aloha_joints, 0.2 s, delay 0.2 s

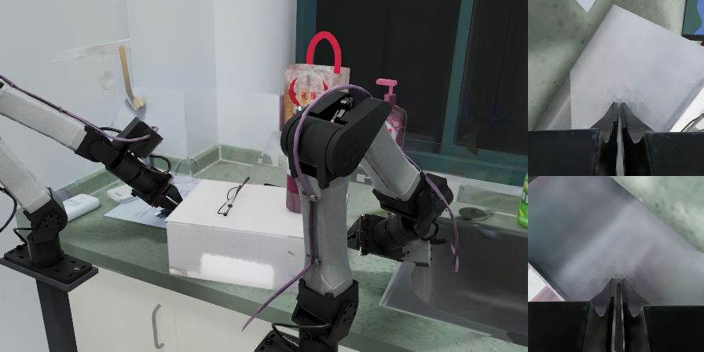R joints -18 83 37 -23 -45 53, 274 -254 88, 46 59 -67, -70 -22 -68, 4. L joints -34 61 25 -11 -8 -98, 240 131 90, 63 -27 -73, 67 -28 69, 2. Camera -618 -555 621, 81 45 -39, 48 -87 0
[-0.600, 1.072, 0.439, -0.188, -0.138, -1.718, 0.03, -0.322, 1.445, 0.639, -0.398, -0.782, 0.928, 0.05]

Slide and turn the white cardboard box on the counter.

[-0.369, 1.328, 0.455, 0.330, 0.299, -1.709, 0.04, -0.307, 1.186, 0.370, -0.251, -0.962, 1.167, 0.05]
